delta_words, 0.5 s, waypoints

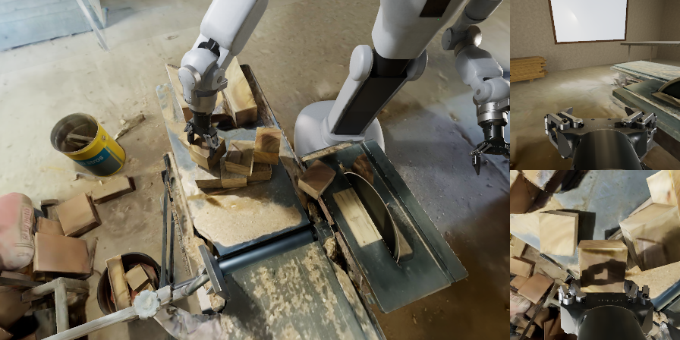R -171 765 452, -14 97 -22, 83 0 -56, 77. L 774 804 381, -13 27 -95, -99 3 14, 102. Camera 918, 0 89 45, 100 0 0

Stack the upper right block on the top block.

R left 33 up 12 away 54 tipaway 1 ccw 3 tipright 1 close 14
